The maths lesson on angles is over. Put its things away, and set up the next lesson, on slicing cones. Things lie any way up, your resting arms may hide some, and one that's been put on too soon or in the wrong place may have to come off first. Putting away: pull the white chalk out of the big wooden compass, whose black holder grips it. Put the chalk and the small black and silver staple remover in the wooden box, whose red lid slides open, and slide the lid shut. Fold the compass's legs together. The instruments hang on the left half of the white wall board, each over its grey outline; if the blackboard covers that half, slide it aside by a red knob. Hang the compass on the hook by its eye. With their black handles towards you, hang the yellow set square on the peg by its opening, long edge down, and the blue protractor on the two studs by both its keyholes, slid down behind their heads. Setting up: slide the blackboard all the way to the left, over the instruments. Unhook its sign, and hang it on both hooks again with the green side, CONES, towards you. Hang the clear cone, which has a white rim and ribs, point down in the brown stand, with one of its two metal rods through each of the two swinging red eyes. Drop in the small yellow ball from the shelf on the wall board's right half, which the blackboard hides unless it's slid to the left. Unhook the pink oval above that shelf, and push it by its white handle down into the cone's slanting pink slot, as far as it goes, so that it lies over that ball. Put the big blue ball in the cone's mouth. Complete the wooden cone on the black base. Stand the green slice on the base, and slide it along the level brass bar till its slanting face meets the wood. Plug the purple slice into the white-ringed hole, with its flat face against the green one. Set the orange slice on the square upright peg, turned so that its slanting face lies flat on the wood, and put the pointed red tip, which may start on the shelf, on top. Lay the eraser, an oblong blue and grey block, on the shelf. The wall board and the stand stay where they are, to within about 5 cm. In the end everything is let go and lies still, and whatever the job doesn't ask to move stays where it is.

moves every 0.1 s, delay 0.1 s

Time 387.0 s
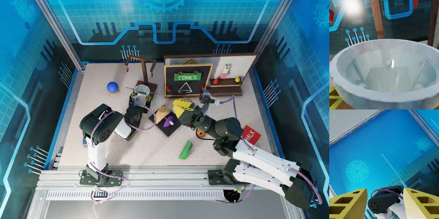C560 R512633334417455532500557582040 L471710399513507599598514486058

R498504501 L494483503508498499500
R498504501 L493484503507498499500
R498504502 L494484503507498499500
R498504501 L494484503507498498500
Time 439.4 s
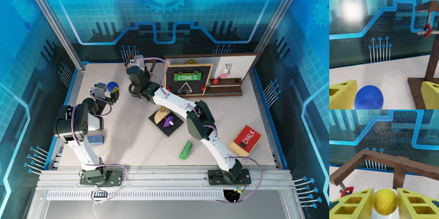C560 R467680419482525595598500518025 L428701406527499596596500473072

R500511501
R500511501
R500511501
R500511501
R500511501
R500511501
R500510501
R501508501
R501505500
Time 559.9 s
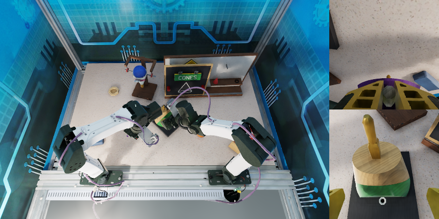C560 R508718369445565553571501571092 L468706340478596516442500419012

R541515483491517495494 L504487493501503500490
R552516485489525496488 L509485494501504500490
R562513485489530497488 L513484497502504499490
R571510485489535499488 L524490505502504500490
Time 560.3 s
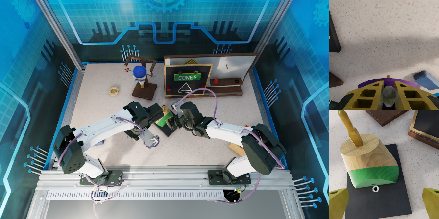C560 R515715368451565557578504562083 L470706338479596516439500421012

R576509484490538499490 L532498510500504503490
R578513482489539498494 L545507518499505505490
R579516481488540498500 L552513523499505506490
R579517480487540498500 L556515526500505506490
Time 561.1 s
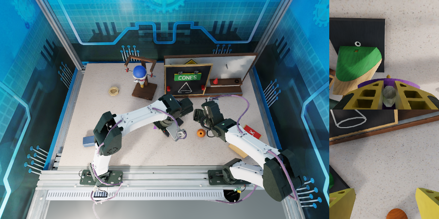C560 R556711369496572570598516490068 L503710352482596519432502427012

R553504484493527498500 L544525532502502502490
R537500486495519498500 L522528523501502503490
R527498487496514497500 L503530517500502506490
R518500487496509497500 L490527510499502507490
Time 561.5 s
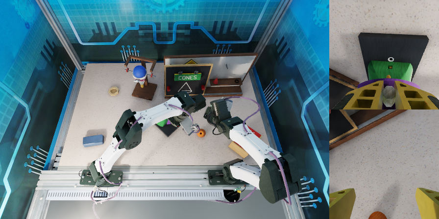C560 R569712369511575565592516465068 L516717360484596521431504427012

R513502486496506496500 L489526509500501506490
R511503486497505496500 L490523510500501506490
R510503486497504496500 L494516510501501504490
R510503487497504496500 L497511510501501503490
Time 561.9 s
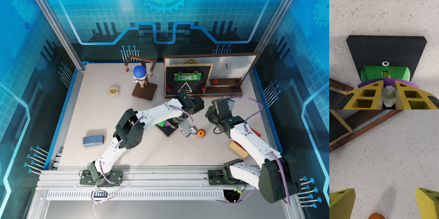C560 R571712369513576564591517462068 L514721360481596519431501428012

R510503487497504496500 L497511509501501503490
R510503487497503496500 L496511508501501504490
R510503487497503496500 L496511509501501504490
R509503487497503496500 L496511508501501504490
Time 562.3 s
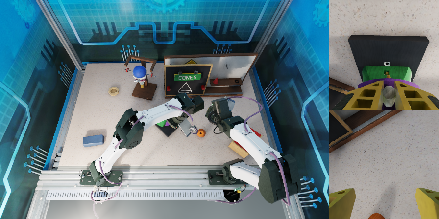C560 R571712369513576564591517461068 L515721360481596520431501428012

R508503487497503496500 L496511508501501504490
R508503486497503496500 L496511508501501504490
R508503486497503495500 L496511508501501504490
R508503487497503496500 L496511508501501504490
R508503487497503496500 L496511507500501504490
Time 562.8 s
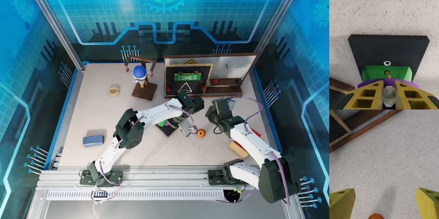C560 R571712369514576564590517461068 L514721361481596520431501428012

R509503487497503496500 L498508506
R508503486497503496500 L500503504
R508503486497503496500 L501498502
R508503487497503496500 L502496502
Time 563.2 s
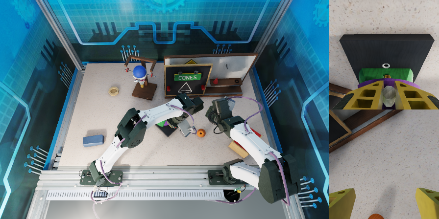C560 R571712369514576564590517461068 L513725362477595519430498428012

R508503487497503496500 L502496502
R508503486497503496500 L502496502
R508503486497502496500 L502496502
R508503487497502496500 L502496502
R508503487497502496500 L502496502
R508503487496502496500 L501498501
R508503486496502496500
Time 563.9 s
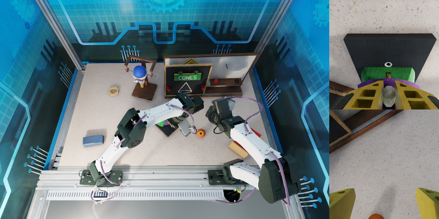C560 R571712369514575564590517461068 L514724363478596520430499429012

R508503486496502496500
R507503487497502496500
R507503487497502496500
R507503487497502496500
R507503487497502496500 L499505502501499501490
R507503487497502496500 L499509504502499501490
R507503487497502496500 L500510504
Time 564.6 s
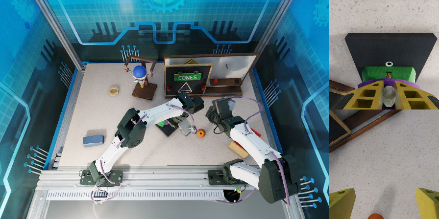C560 R572712368514576564590517460068 L514724363478595521430499429012

R507503488497503496500 L499512503503499501490
R506505490497502497500 L498513502
R503506493497501498500 L497515501
R501505495 L498512501
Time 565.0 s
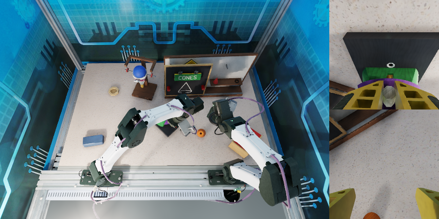C560 R573711367517576563590514458068 L513726364477595522430500429012

R501505495 L498511501501499501490
R501505495 L497511500
R501504496 L496511499
R501504496 L496511499
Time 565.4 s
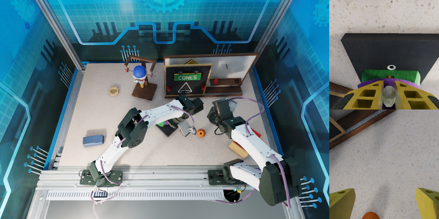C560 R574711367517576563590514458068 L513728364477594523430500429012

R501504496 L497508499
R501504496 L498506499
R501504496 L498506499
R501504496 L498506499
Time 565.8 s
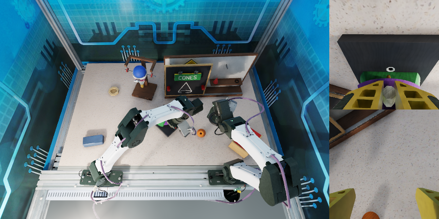C560 R574712366518576562590514458068 L513728364476594523430500429012

R500504497 L498506499
R500503497 L498506499
R500504497 L498506499
R500504497 L498506499
R500504498 L498506499
R499504498 L498505499
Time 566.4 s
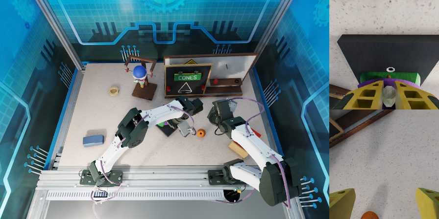C560 R574712366518576562590513458068 L513729364476594523430500429012

R499504498 L498504499
R500504498 L499502500
R499504498
R499504498
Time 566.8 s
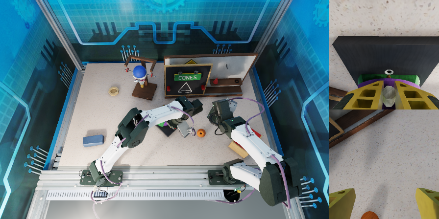C560 R574712366518576562590513458068 L512730364476594523430499429012

R499504498
R499504498
R499504498
R499504498
R500504498
R500503498
R500502498
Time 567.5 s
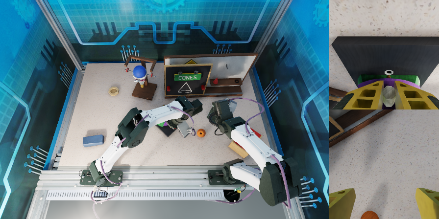C560 R574712366518576562590513458068 L512730364476594523430499428012

R500502499
hold
R501502499
R501502499 L500500500
R500502499 L500501500
L500502499500500501490
L500502499
L500503499
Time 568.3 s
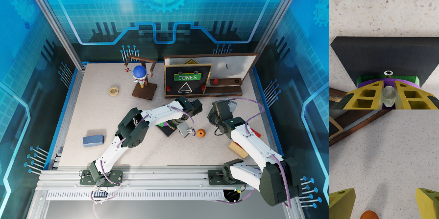C560 R574712366518577562590513458068 L512730364475594523431499428012

L500505499499501502490
L500506499
L500507499
L500506499
L500506499499501502490
L500508499
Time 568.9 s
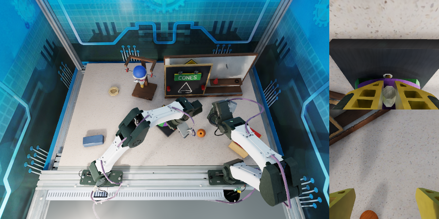C560 R574712365518577562590513458068 L512732364474594523431498428012

L500510498
L499510497498501503490
L499508497498501502490
L499508497498501502490
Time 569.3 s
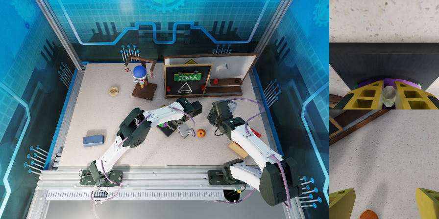C560 R574712365518577562590513458068 L512734364473594523431498428012

L499507497498501502490
L499506497498501502490
L499506497498501502490
L499505497498501502490
L499505497498501502490
L499505497498501502490
L499506497498501502490
L499506497498501502490
L499505497498501502490
L499505497498501502490
L499505497498501502490
L500500500500500500490
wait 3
L498500499499500501521
L496500497499500502521
